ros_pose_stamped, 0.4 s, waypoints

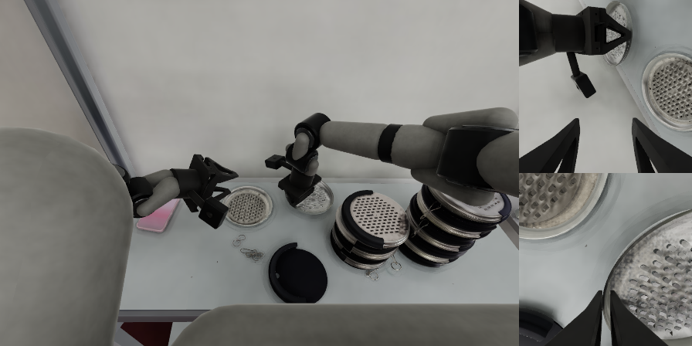R 508 -47 60, 0 7 -100, 70 -72 -5, 6. L 452 119 197, 48 -73 -49, -30 39 -87, 43. Base. Camera 65 63 618, 71 -2 -71, -1 -100 2
right_pose: {position: {x: 0.5079, y: -0.0471, z: 0.0600}, orientation: {x: -0.926, y: -0.375, z: -0.016, w: 0.034}}
right_gripper: {position: 0.0063}
left_pose: {position: {x: 0.4524, y: 0.1185, z: 0.1968}, orientation: {x: -0.261, y: 0.823, z: -0.485, w: 0.137}}
left_gripper: {position: 0.0428}
base: {forward: 0.0000, left: 0.0000, turn_left: 0.000}

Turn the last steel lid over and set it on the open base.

right_pose: {position: {x: 0.4913, y: -0.0368, z: 0.0836}, orientation: {x: -0.815, y: -0.567, z: -0.055, w: 0.105}}
right_gripper: {position: 0.0000}
left_pose: {position: {x: 0.4528, y: 0.1189, z: 0.1946}, orientation: {x: -0.263, y: 0.825, z: -0.481, w: 0.137}}
left_gripper: {position: 0.0438}
